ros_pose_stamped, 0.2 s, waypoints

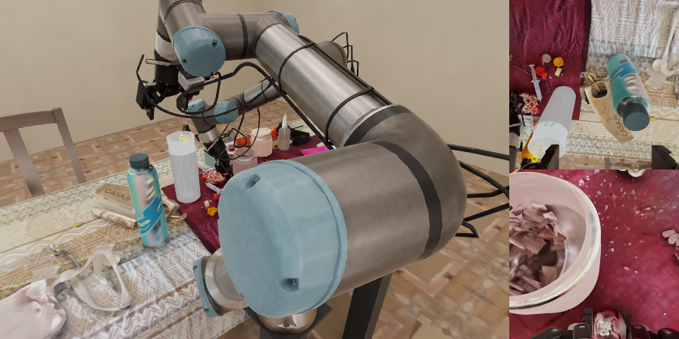R 575 -3 28, -25 -24 -94, -71 71 0, 29. L 371 314 425, 47 -1 -88, -3 100 -2, 87. Camera -324 626 688, 66 -56 -50, -65 -76 0
right_pose: {position: {x: 0.5752, y: -0.0026, z: 0.0275}, orientation: {x: 0.376, y: -0.910, z: 0.066, w: 0.163}}
right_gripper: {position: 0.0286}
left_pose: {position: {x: 0.3709, y: 0.3144, z: 0.4254}, orientation: {x: -0.017, y: 0.970, z: -0.007, w: 0.243}}
left_gripper: {position: 0.0874}

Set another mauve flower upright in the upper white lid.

right_pose: {position: {x: 0.5751, y: -0.0025, z: 0.0582}, orientation: {x: 0.376, y: -0.909, z: 0.067, w: 0.164}}
right_gripper: {position: 0.0000}
left_gripper: {position: 0.0875}
